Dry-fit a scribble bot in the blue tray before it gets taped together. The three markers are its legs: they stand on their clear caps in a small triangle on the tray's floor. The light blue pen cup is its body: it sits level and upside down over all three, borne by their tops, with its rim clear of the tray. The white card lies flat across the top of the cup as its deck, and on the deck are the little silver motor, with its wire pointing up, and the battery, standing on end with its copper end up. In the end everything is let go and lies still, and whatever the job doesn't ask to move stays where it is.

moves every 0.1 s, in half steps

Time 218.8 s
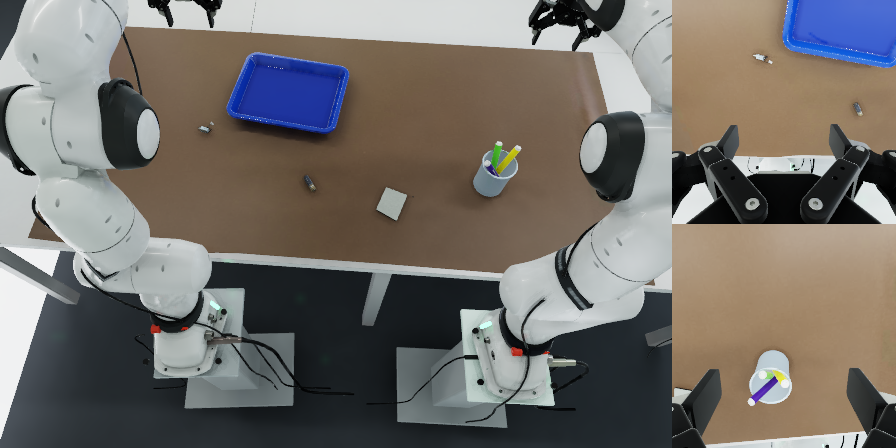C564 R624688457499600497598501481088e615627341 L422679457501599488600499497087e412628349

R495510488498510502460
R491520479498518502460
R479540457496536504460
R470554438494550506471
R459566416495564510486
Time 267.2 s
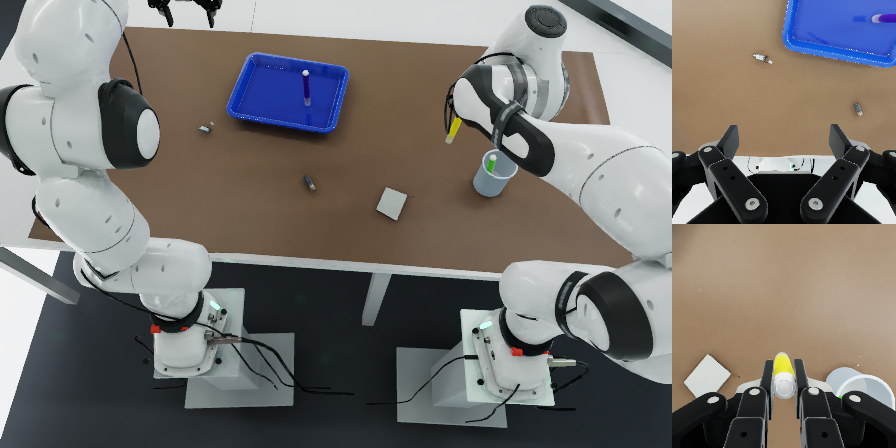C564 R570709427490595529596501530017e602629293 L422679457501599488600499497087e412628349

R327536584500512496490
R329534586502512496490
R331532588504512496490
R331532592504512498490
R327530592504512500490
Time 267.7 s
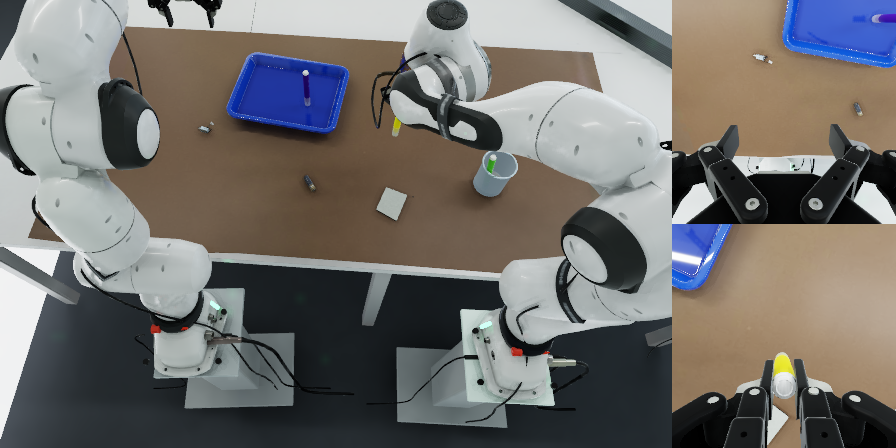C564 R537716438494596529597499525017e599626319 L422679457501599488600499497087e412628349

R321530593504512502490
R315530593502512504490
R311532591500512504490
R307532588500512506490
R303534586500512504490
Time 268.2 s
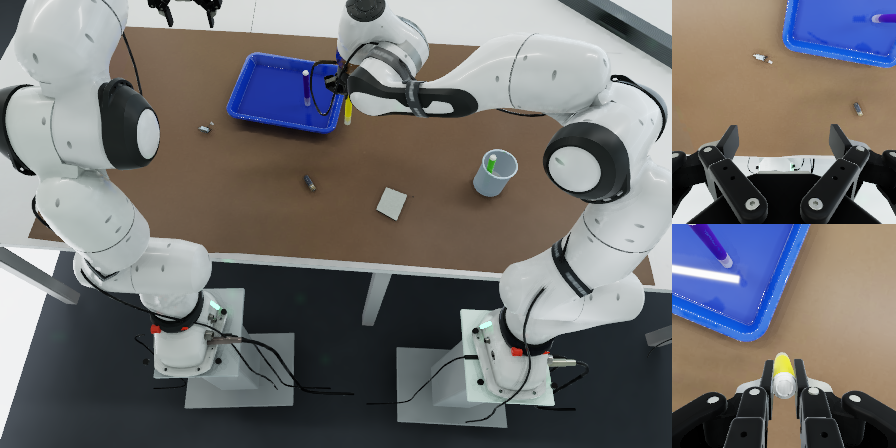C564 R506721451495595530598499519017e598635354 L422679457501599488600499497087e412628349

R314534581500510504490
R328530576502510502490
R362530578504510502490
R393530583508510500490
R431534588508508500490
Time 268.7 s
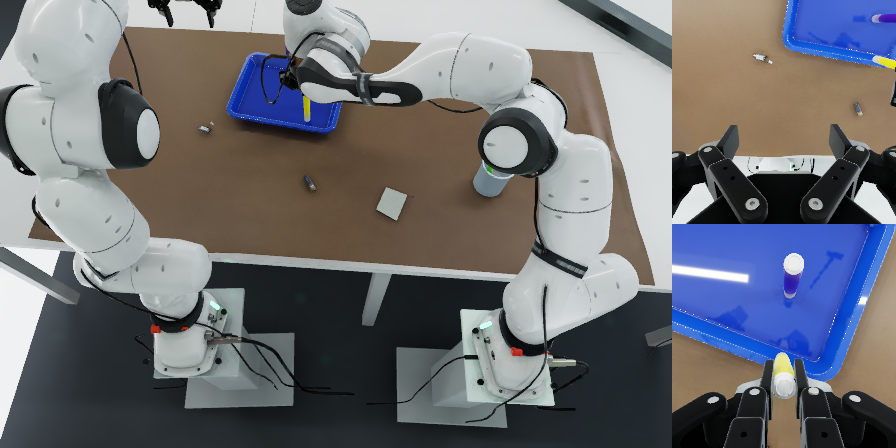C564 R480730461496596527599500516017e581656374 L422679457501599488600499497087e412628349

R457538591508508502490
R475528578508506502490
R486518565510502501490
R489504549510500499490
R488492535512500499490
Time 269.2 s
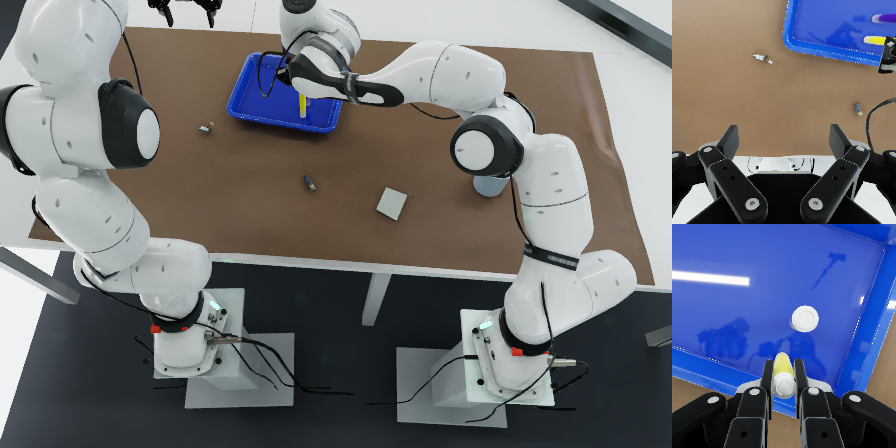C564 R478738471495597526599501513017e574668379 L422679457501599488600499497087e412628349

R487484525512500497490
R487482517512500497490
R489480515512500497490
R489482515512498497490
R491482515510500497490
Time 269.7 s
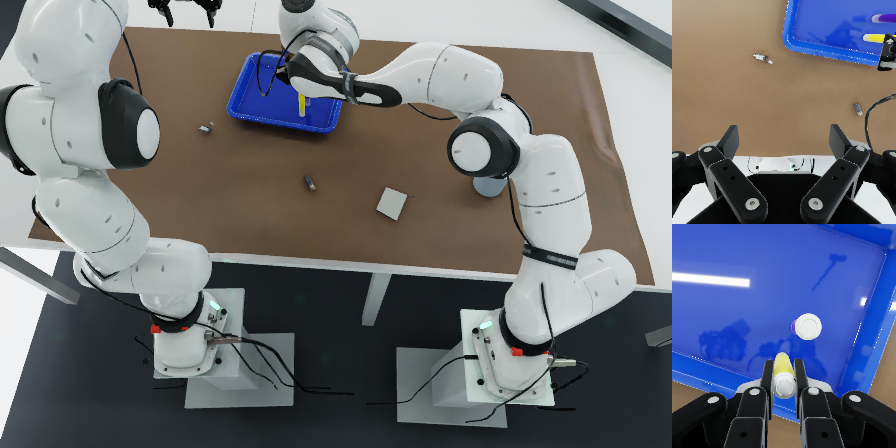C564 R477738472495596527599501513017e573670379 L422679457501599488600499497087e412628349

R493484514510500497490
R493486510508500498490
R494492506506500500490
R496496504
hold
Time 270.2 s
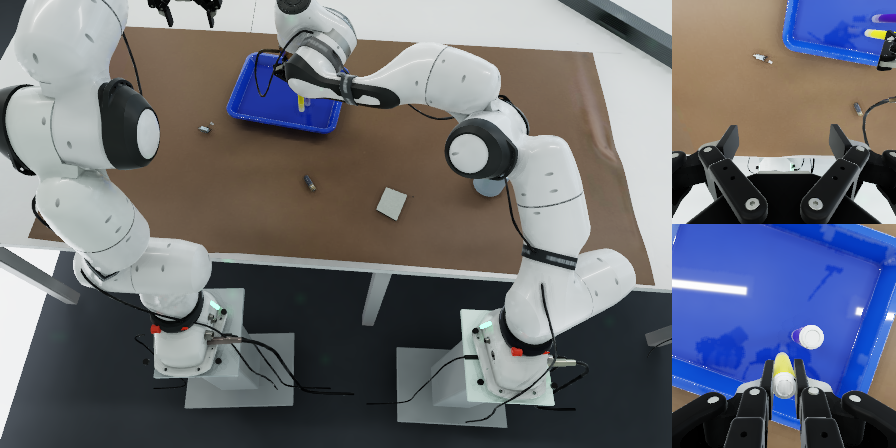C564 R476736474497595530599499515017e572670379 L422679457501599488600499497087e412628349

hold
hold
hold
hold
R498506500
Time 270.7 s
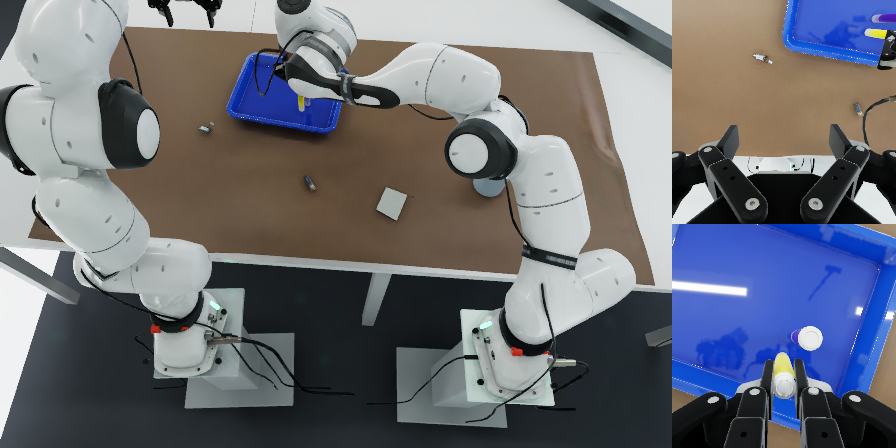C564 R476736474497595531599499513017e572670379 L422679457501599488600499497087e412628349

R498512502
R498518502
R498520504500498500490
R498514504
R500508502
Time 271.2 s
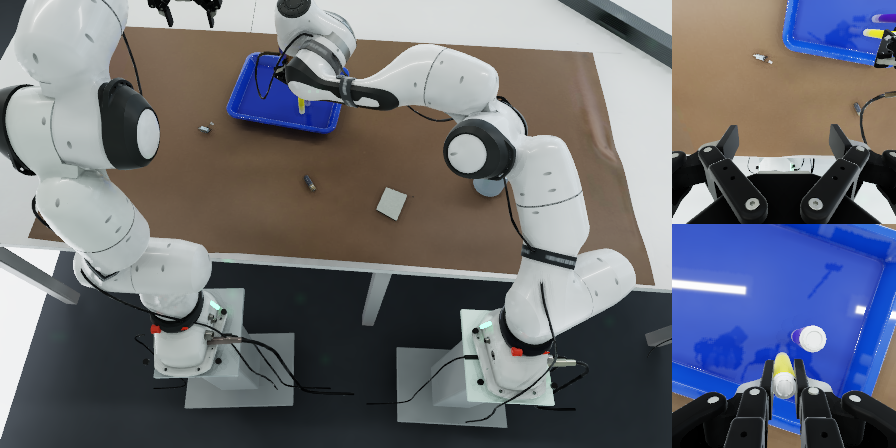C564 R476739474497595530599499513017e572671379 L422679457501599488600499497087e412628349

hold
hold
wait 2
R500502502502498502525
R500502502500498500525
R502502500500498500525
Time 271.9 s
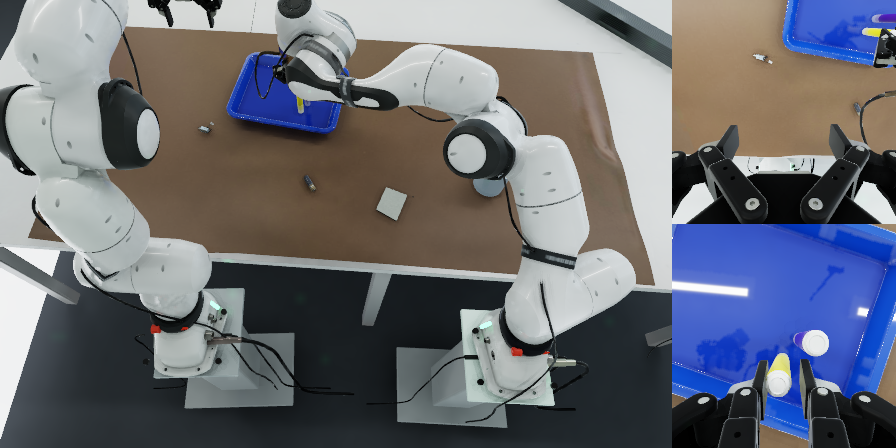C564 R476739474496595531599500514032e572672379 L422679457501599488600499497087e412628349

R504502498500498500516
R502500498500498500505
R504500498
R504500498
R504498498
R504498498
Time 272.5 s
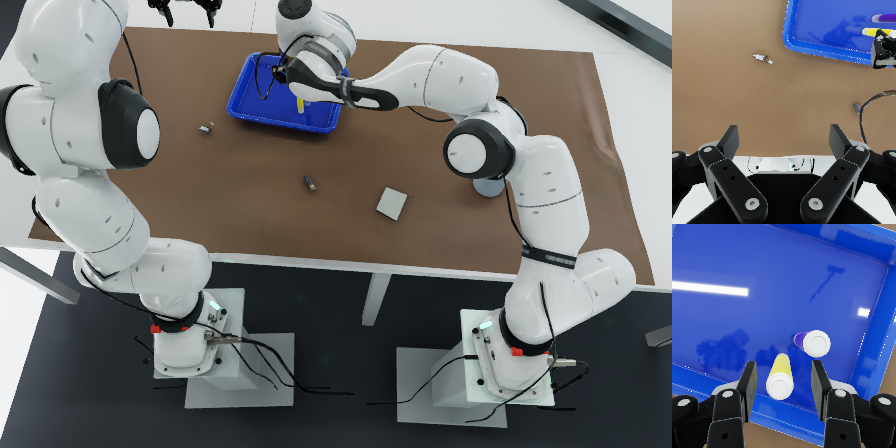C564 R476739474496595531599500514042e572672379 L422679457501599488600499497087e412628349

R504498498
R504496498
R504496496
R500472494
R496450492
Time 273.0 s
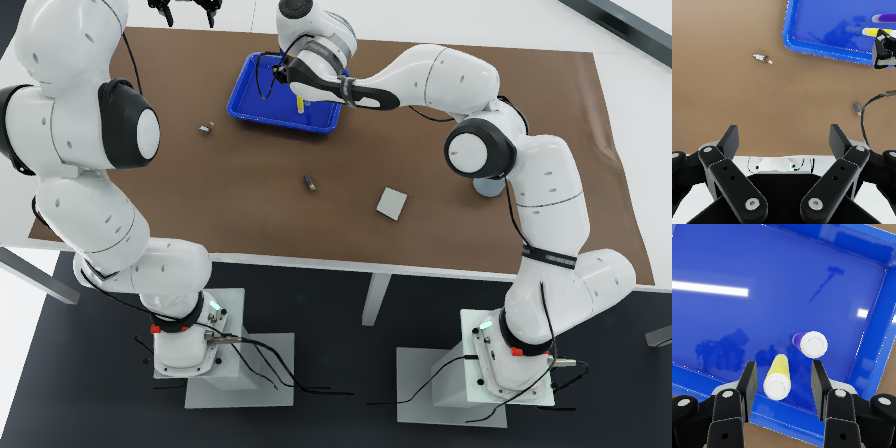C564 R476738475496595531599500515042e573671379 L422679457501599488600499497087e412628349

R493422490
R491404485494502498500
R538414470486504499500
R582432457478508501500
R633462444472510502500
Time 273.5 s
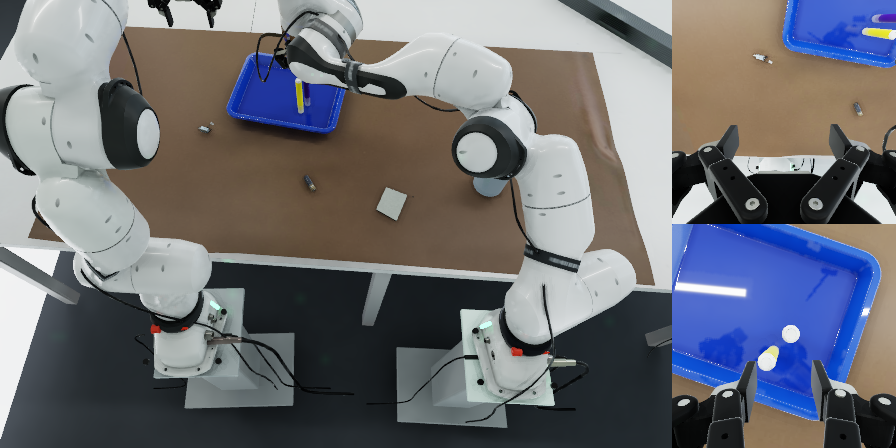C564 R481724473497596529599499513042e576664376 L422679457501599488600499497087e412628349

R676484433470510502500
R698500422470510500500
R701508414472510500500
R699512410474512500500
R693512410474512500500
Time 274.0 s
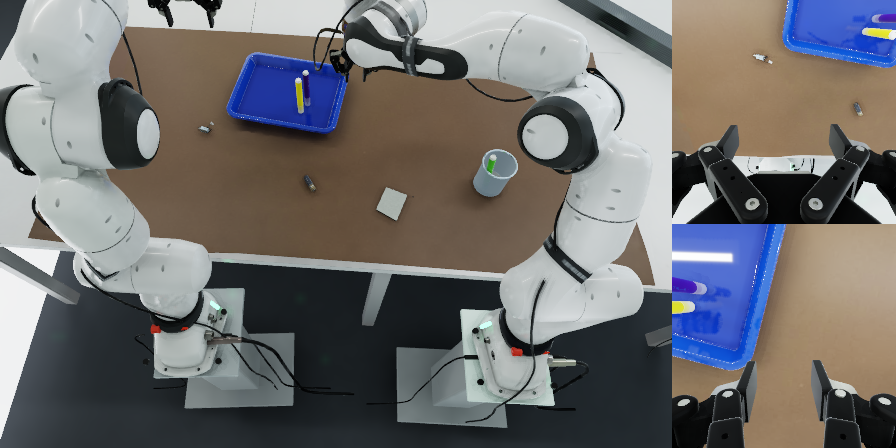C564 R517723464499599512600500507042e598644368 L422679457501599488600499497087e412628349

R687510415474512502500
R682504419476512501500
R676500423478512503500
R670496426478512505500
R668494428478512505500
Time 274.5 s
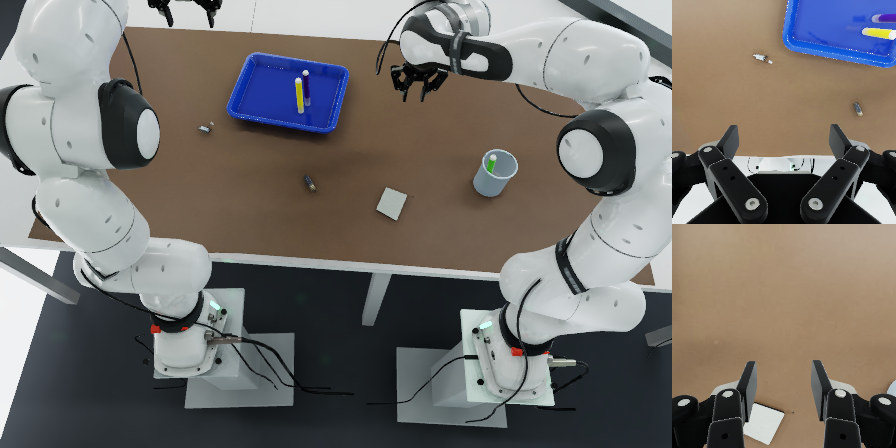C564 R554727451501600496600499499042e608632352 L422679457501599488600499497087e412628349

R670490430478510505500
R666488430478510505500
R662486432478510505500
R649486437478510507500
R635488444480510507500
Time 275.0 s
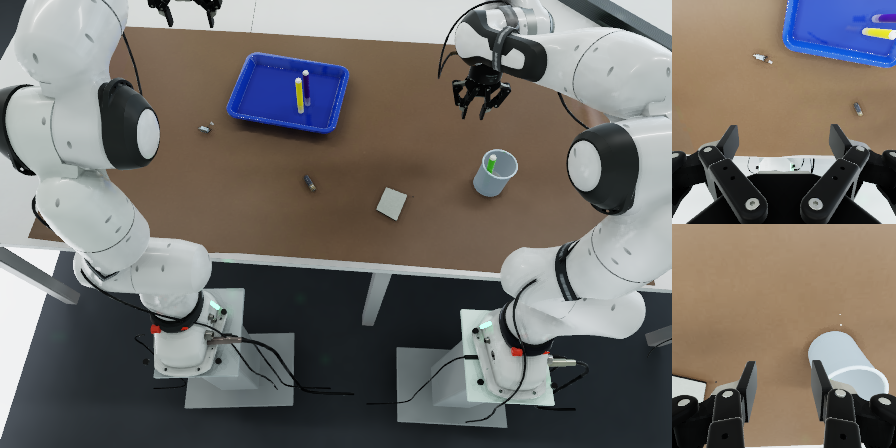C564 R592730439502598481600496492042e609627340 L422679457501599488600499497087e412628349

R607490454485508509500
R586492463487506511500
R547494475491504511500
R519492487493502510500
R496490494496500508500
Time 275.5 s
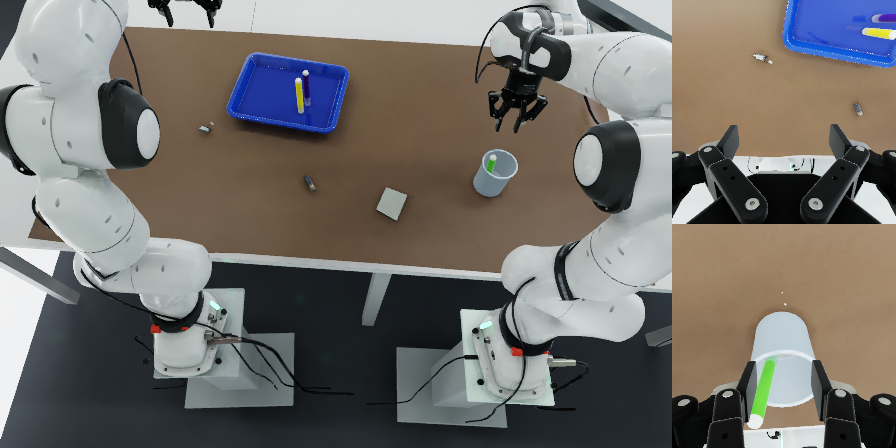C564 R610732432500596473599496488042e611627339 L422679457501599488600499497087e412628349

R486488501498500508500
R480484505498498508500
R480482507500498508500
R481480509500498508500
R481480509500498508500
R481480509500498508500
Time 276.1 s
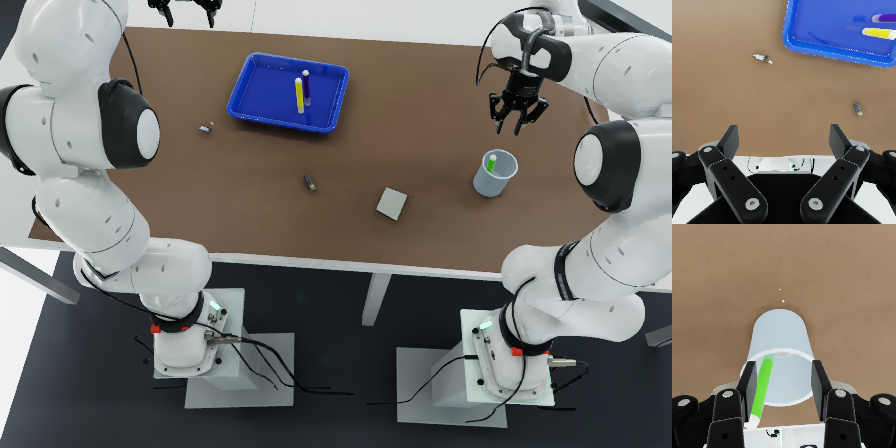C564 R611733431500596472599496488042e612627339 L422679457501599488600499497087e412628349

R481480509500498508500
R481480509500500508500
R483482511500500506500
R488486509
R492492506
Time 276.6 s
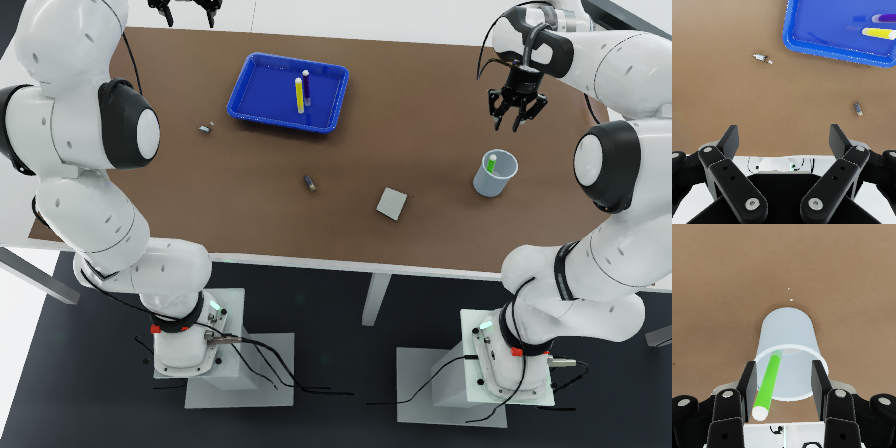C564 R609730432498596472599499488042e611627338 L422679457501599488600499497087e412628349

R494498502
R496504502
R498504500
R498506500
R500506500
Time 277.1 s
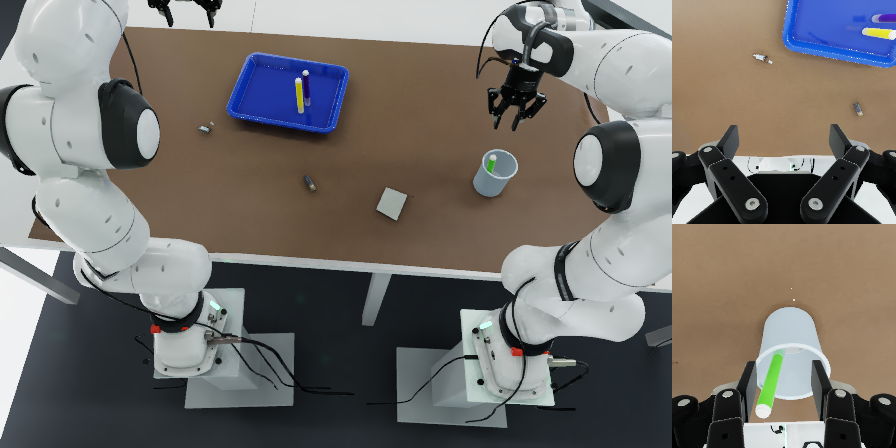C564 R608730433497596472599499488042e611627338 L422679457501599488600499497087e412628349

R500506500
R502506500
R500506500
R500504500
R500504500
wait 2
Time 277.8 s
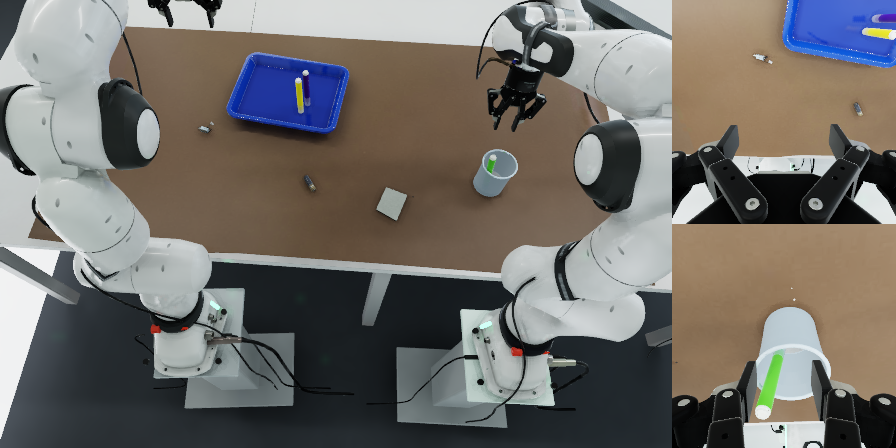C564 R608730432497596472599500488042e612627339 L422679457501599488600499497087e412628349

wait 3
R493502486492504498500
R486504471484506497500
R473508448470510496500
R464508434462512494500
R464510438460512494500
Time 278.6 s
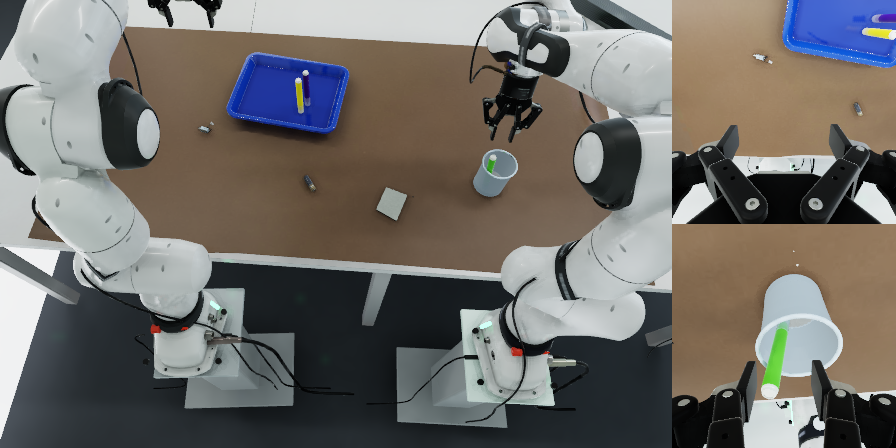C564 R604732423497591458599496484042e612627341 L422679457501599488600499497087e412628349

R467508448462512494500
R476514463474508496500
R484518473482506497500
R491522479492504498500
R495524478
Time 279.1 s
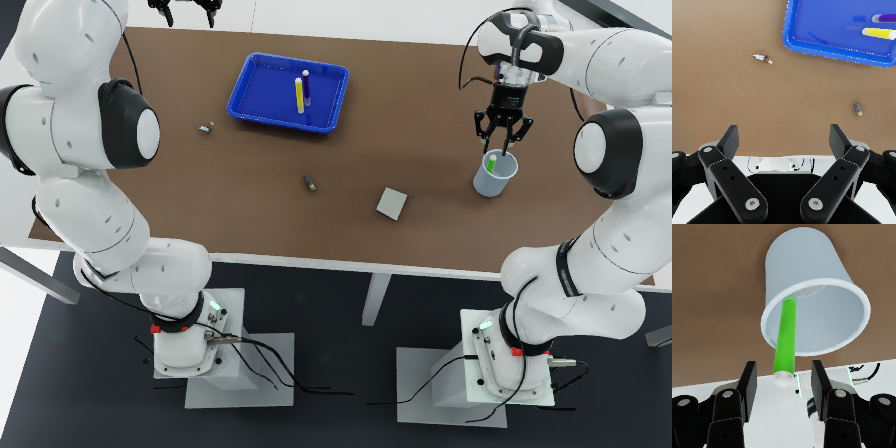C564 R601735416496584446598492481042e614629346 L422679457501599488600499497087e412628349

R497526478
R495528478
R495526482
R495522484
R495516488
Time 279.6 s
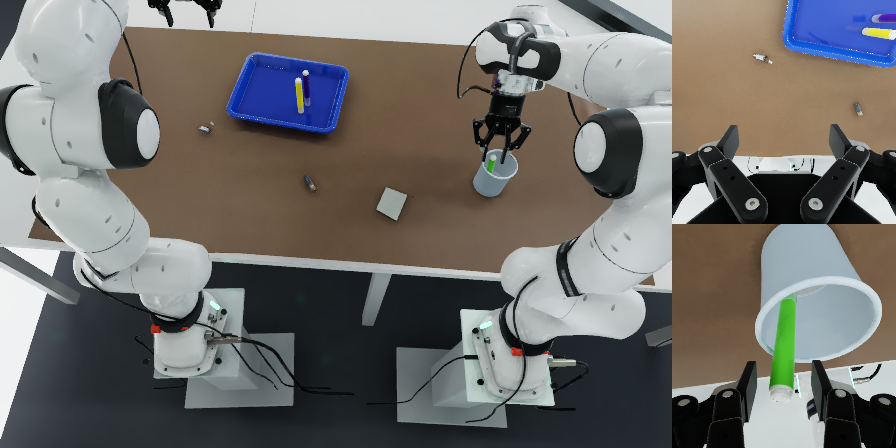C564 R601739413496583444598492481042e614629346 L422679457501599488600499497087e412628349

R495512490
R496508492
R496506494
R494504494
R494502496
R494502496
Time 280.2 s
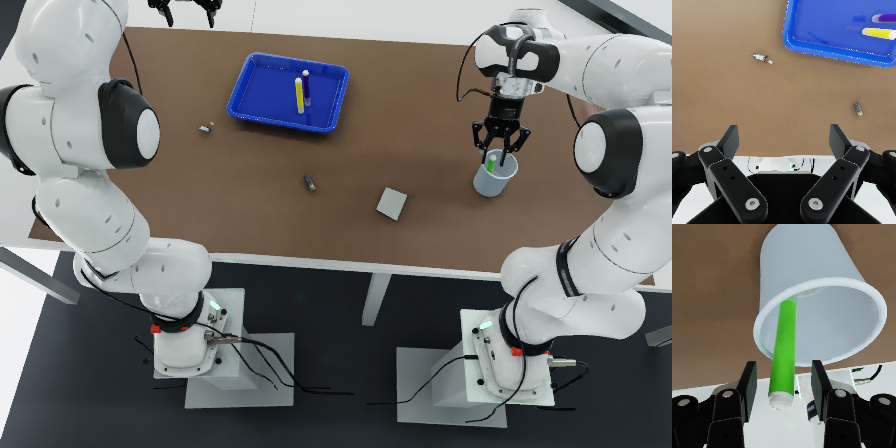C564 R601741412496583444598492481042e614629346 L422679457501599488600499497087e412628349

R496502496
R498500494
R500498494
R502496496
R504496498
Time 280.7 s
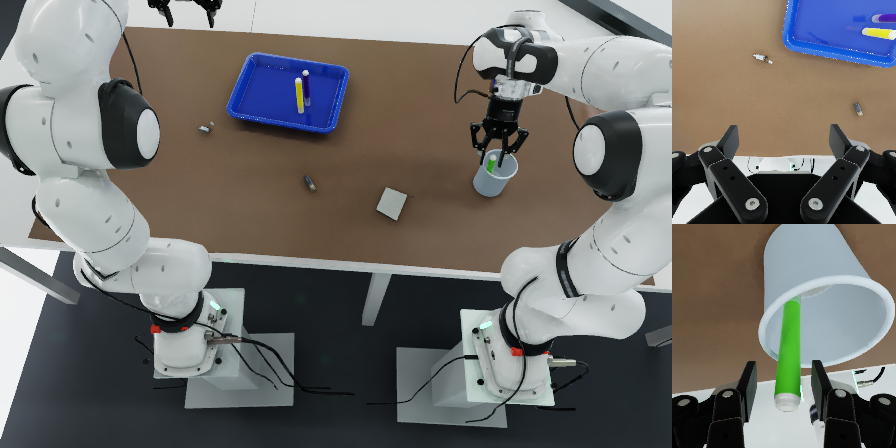C564 R600741412497584445598491480042e613629345 L422679457501599488600499497087e412628349

R504496500
R502500500
hold
hold
hold
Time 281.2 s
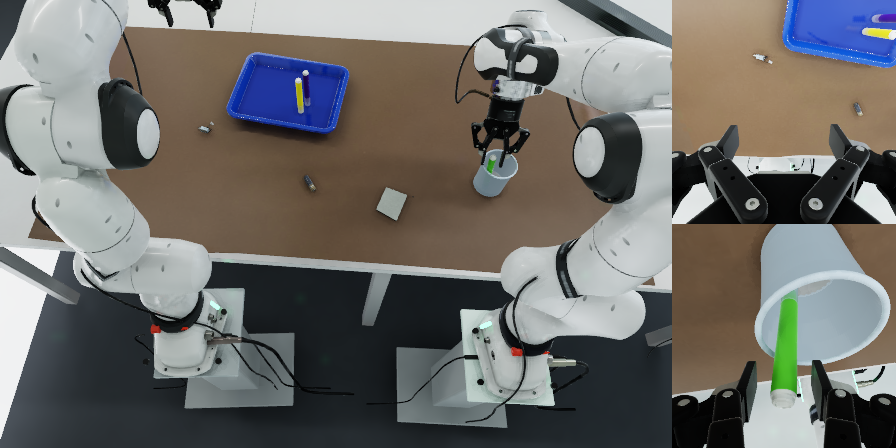C564 R600741412496584446598491480042e613628344 L422679457501599488600499497087e412628349

hold
hold
R500500502498498500460
R500500502498498500460
R500500502498498500460
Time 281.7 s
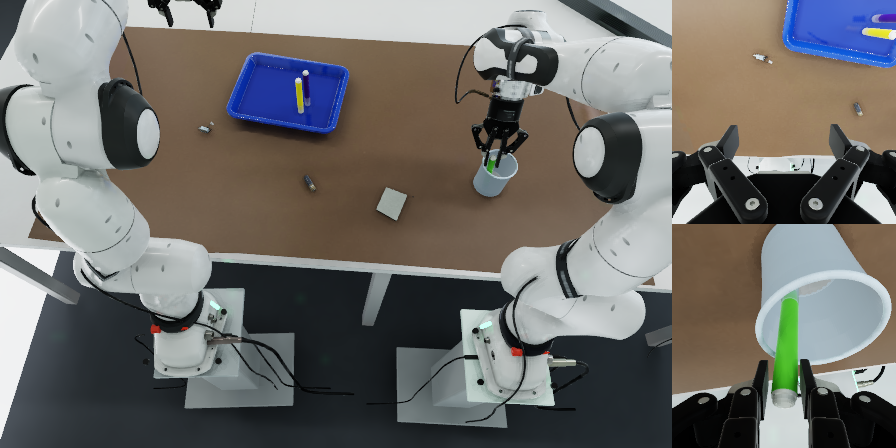C564 R600741412497584446598491480022e613628344 L422679457501599488600499497087e412628349

R500500502498498500475
R500500502498498500483
R500500502498498500483
R500500502498498500483
hold
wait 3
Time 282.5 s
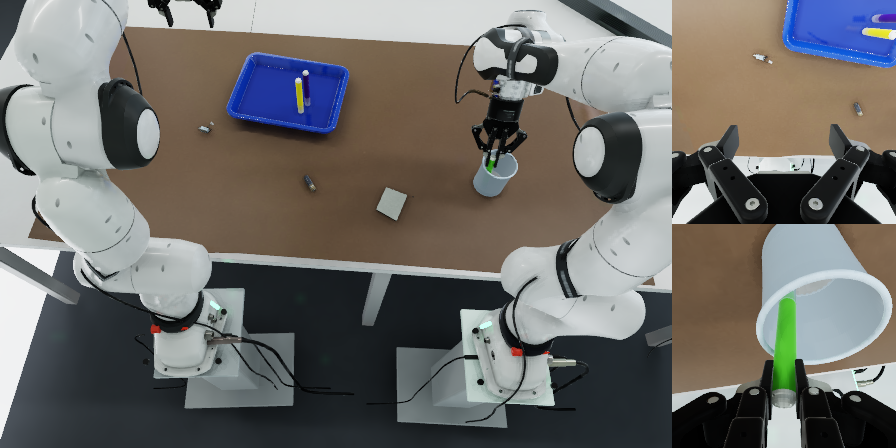C564 R600741412496584446598491480017e613628344 L422679457501599488600499497087e412628349

R504480506
R508460508500500500490
R519430511506514502490
R527408512510526501490
R537376510516548505490
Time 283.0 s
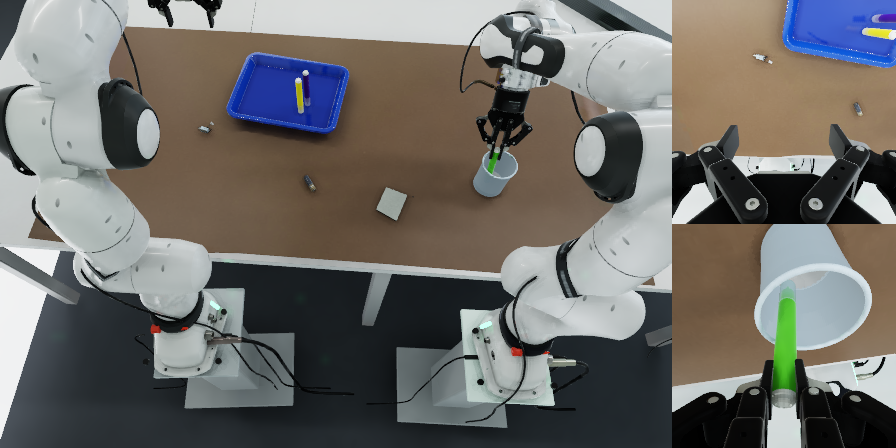C564 R602733414493584446597493475017e613628343 L422679457501599488600499497087e412628349

R541350508520566507490
R493358520520576505490
R444378533518580503490
R381422549512576499490
R345458559506572498490
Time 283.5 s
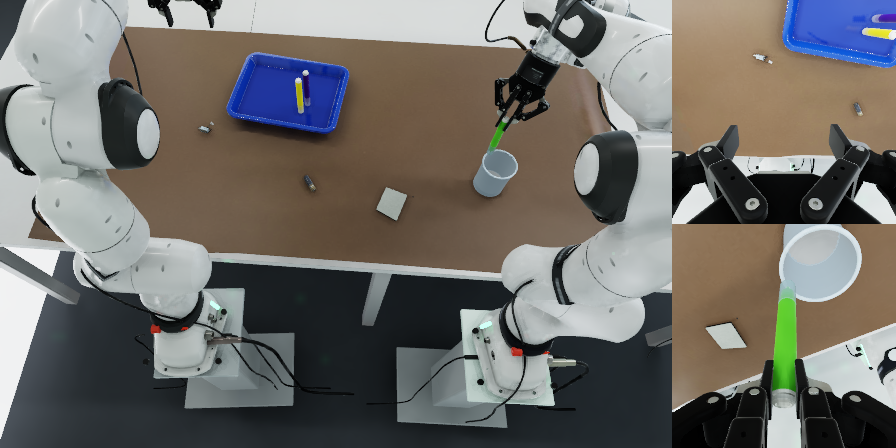C564 R595712421469587462577500436017e610625332 L422679457501599488600499497087e412628349

R328492570504570498490
R322512575502570498490
R324522577502570498490
R328530578500570500490
R330534578500570502490
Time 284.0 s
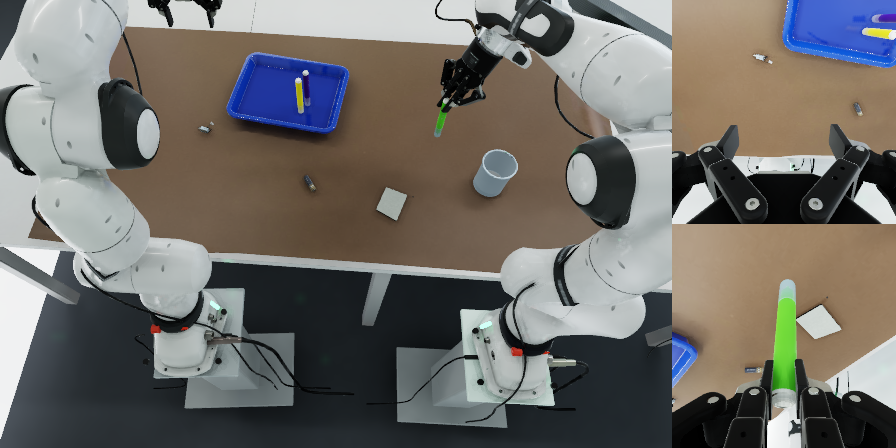C564 R561714436458588479545499411017e607626335 L422679457501599488600499497087e412628349

R330532578500572502490
R330532580500572502490
R330528580500572502490
R329524582500570504490
R331522588500568504490
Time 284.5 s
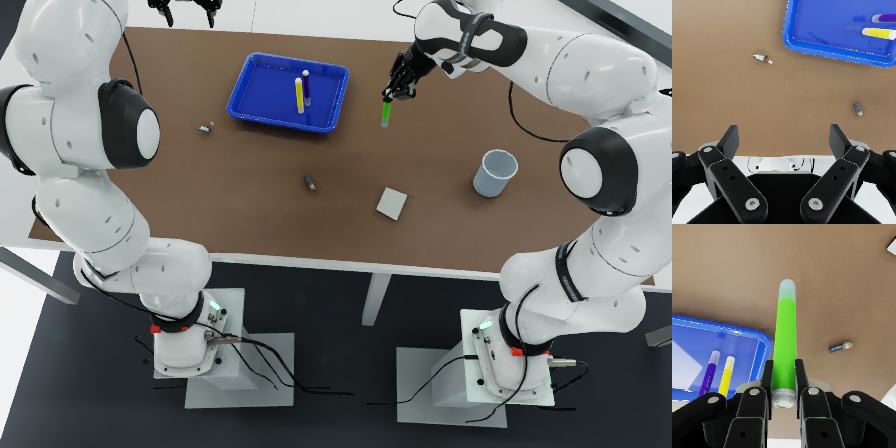C564 R529720449453588498502499400017e605629344 L422679457501599488600499497087e412628349

R335524592500566502490
R333526596500566502490
R345526591502560502490
R357526587502556502490
R382528579502542502490
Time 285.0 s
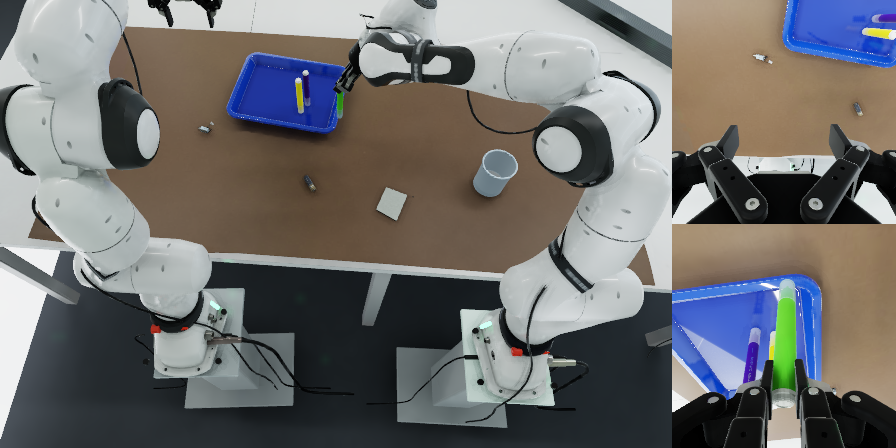C564 R499727462456588515465498406017e599638361 L422679457501599488600499497087e412628349

R402528572504532502490
R422532567504520500490
R434536564506512500490
R449528553506506500490
R461520544508504500490e455538521
